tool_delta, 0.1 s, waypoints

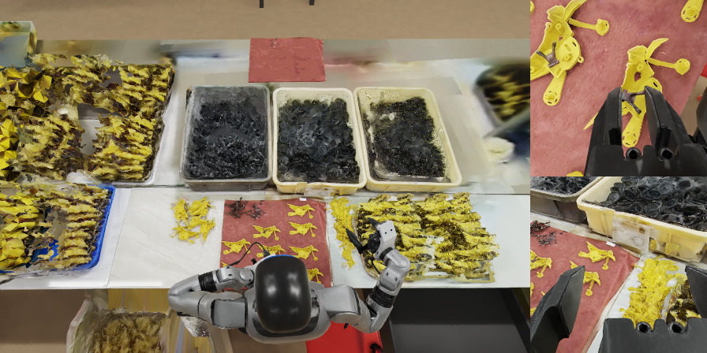R 295 958 365, -46 30 84, 89 8 46, 84. L 3 1120 253, 53 80 29, 48 0 -87, 19. Camera 1148, -1 87 50, 100 1 0

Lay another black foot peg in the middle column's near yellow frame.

R500500500500500500500 L497500502499500500513
